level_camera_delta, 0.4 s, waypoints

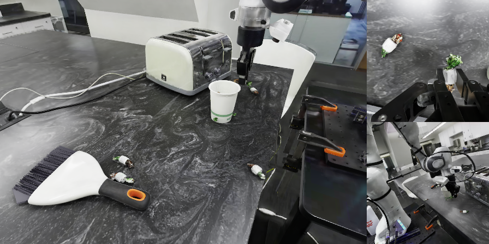R 197 298 644, 2 100 0, -47 1 -88, 22. Camera 385, 0 59 81, 100 0 0

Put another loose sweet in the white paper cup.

R450430438500506501478
